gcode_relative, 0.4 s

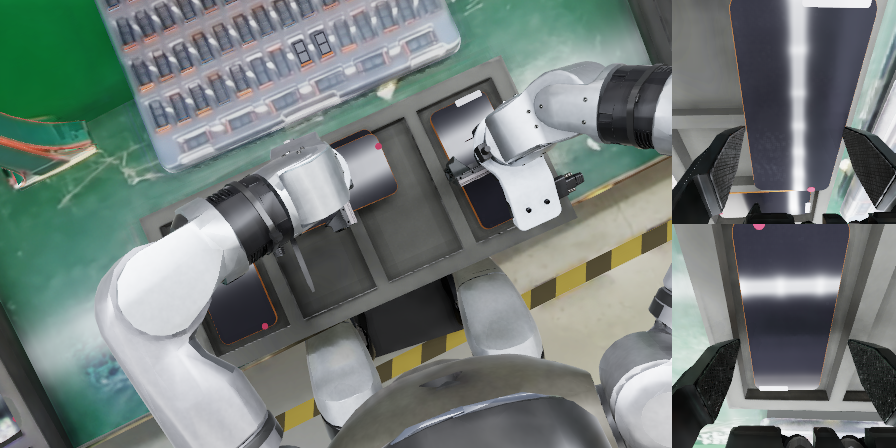R 228 -146 53, -2 0 -100, -11 99 0, 81. L 256 48 71, 1 -3 -100, 100 6 1, 74. Camera 174 20 741, 6 4 -100, -32 -95 -6

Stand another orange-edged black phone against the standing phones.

T1 G91 G1 X0.0 Y0.3 Z-14.6 A0.0 B0.0 C0.0 S82.2
T2 G91 G1 X8.4 Y1.3 Z-8.7 A-0.5 B1.0 C0.1 S32.8
